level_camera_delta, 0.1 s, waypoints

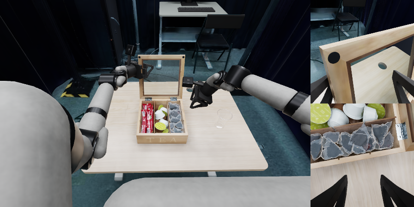R 168 500 490, -42 90 13, 17 -6 98, 45. L -48 417 665, 65 21 73, 76 -18 -62, 76. Base. Camera 653, 0 72 70, 100 0 0

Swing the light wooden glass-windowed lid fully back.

R471498514500500500501 L492498492499499502501 B500500500
